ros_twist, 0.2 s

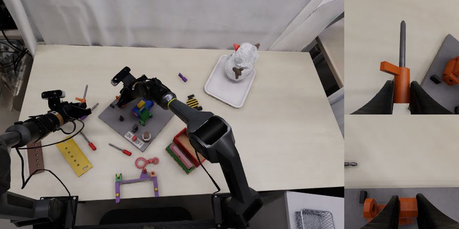R 445 104 85, 39 48 -78, 80 -60 3, 18. L 370 261 93, 69 -30 -65, -9 -94 34, 16. Camera -3 0 859, 41 -11 -91, -2 -99 11

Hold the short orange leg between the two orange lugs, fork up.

right_twist: {linear: {x: 0.000, y: 0.000, z: 0.000}, angular: {x: 0.00, y: 0.00, z: 0.00}}
right_gripper: {position: 0.000}
left_twist: {linear: {x: -0.049, y: -0.076, z: -0.087}, angular: {x: 0.01, y: 0.10, z: -0.70}}
left_gripper: {position: 0.000}
